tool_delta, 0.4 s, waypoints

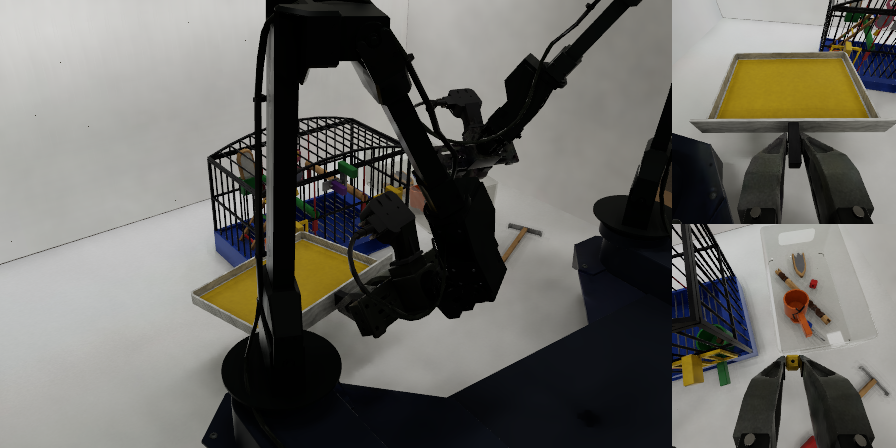R 203 544 1100, -23 75 62, 94 1 33, 15. L 19 522 707, -63 55 54, 65 1 76, 12. Camera 668, 0 50 87, 100 0 0

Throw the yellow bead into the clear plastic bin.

R542531520496498508485 L487516497493500503488
